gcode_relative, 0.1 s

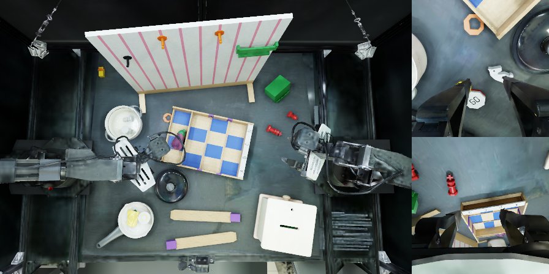R 54 -265 132, 15 54 -83, -92 37 8, 59. L 10 187 91, 6 -5 -100, -82 -58 -2, 37. Camera 15 -2 855, 11 -1 -99, 0 -100 1

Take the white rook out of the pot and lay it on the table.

T2 G91 G1 X9.8 Y9.7 Z1.8 A-0.5 B-0.3 C3.2 S36.4
